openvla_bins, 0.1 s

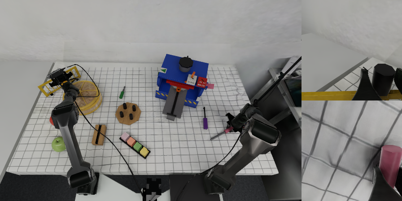R 473 169 963, -3 54 84, 45 76 -47, 20. L -600 -171 1028, -70 -56 45, 72 -58 39, 39. Camera 910, 2 -55 -84

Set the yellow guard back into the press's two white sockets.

128 128 128 128 128 128 0 128 128 128 128 128 128 102
